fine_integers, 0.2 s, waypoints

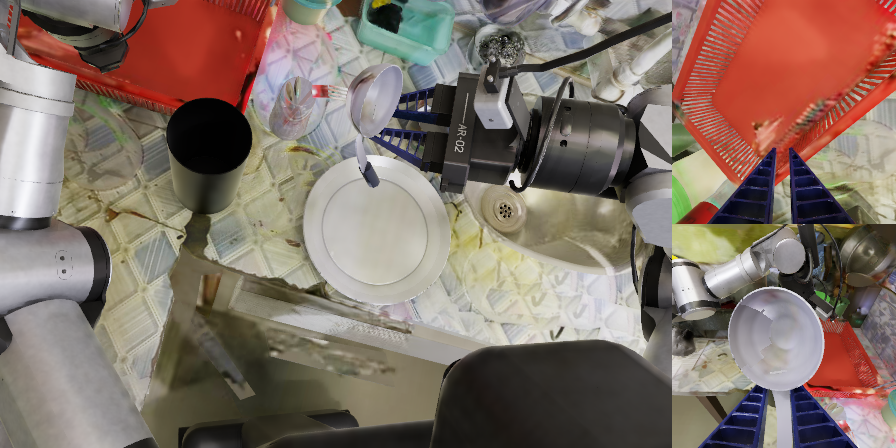R 388 16 364, 28 90 -32, 96 -27 7, 22. L 595 306 166, 42 -4 -91, -85 -38 -37, 15. Camera 153 196 842, 24 -27 -93, -8 -96 26
38815,1552,36369,-16636,-13319,-12595,2156,59500,30620,16557,-23896,16114,-5563,1465

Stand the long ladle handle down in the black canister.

43670,16879,41358,-15434,-11813,-13141,0,59500,30633,16568,-23902,16102,-5561,1540
